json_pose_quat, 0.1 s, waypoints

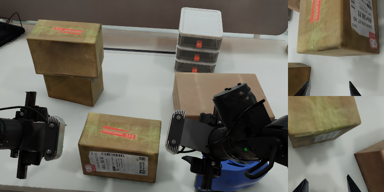R 267 -85 117, 47 45 -76, 88 -20 43, 45. L 281 198 113, 51 -60 -62, -76 3 -65, 45. Camera -117 10 623, 73 1 -69, 5 -100 3
{"right": {"position": [0.267, -0.085, 0.117], "rotation": [0.005, -0.692, -0.633, -0.347], "gripper": 0.045}, "left": {"position": [0.281, 0.198, 0.113], "rotation": [0.027, -0.542, 0.718, -0.436], "gripper": 0.045}}

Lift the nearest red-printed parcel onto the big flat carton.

{"right": {"position": [0.268, -0.075, 0.118], "rotation": [-0.001, -0.649, -0.661, -0.376]}, "left": {"position": [0.283, 0.195, 0.109], "rotation": [0.034, -0.522, 0.723, -0.451]}}
